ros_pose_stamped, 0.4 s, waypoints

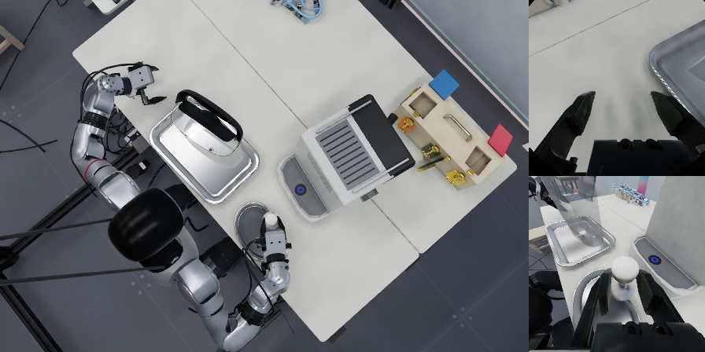R 226 -143 111, 54 74 -39, 80 -59 -1, 32. L 256 374 55, 72 -25 -65, -43 -89 -13, 82. Camera 163 -183 1356, 10 11 -99, 74 -67 0
right_pose: {position: {x: 0.2256, y: -0.1434, z: 0.1109}, orientation: {x: -0.746, y: -0.373, z: -0.490, w: 0.254}}
right_gripper: {position: 0.0320}
left_pose: {position: {x: 0.2559, y: 0.3735, z: 0.0546}, orientation: {x: 0.878, y: -0.228, z: 0.418, w: 0.034}}
left_gripper: {position: 0.0818}

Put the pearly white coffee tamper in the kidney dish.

right_pose: {position: {x: 0.1753, y: -0.1443, z: 0.0979}, orientation: {x: -0.698, y: -0.456, z: -0.458, w: 0.308}}
right_gripper: {position: 0.0000}
